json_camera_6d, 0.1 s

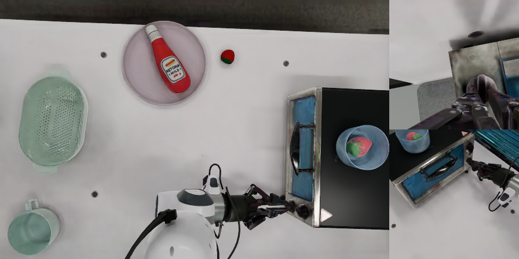R 270 231 976, 93 4 35, 11 -98 -15, 11. Camera 1055, 3 -4 -100
{"arm": {"position": [0.270, 0.231, 0.976], "rotation": [-0.342, -0.182, 0.922, 0.105, -0.982, -0.154], "gripper": 0.011}}

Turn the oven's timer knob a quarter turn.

{"arm": {"position": [0.272, 0.229, 0.979], "rotation": [-0.277, -0.572, 0.772, 0.249, -0.819, -0.518], "gripper": 0.000}}
